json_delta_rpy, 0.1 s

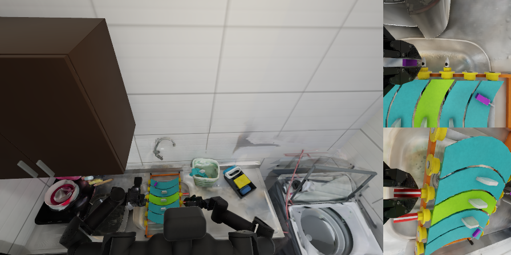R 389 -11 43, 32 58 -75, 89 7 44, 16. L 356 296 95, 15 2 -99, 7 -100 -1, 13. Camera -107 -14 1352, 70 -3 -72, -1 -100 3

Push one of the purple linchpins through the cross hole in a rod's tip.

{"right": {"grip": 0.00}, "left": {"position": {"x": 0.2, "y": -0.2, "z": -1.8}, "rotation": {"roll": -0.4, "pitch": 0.5, "yaw": -0.1}, "grip": 0.00}}
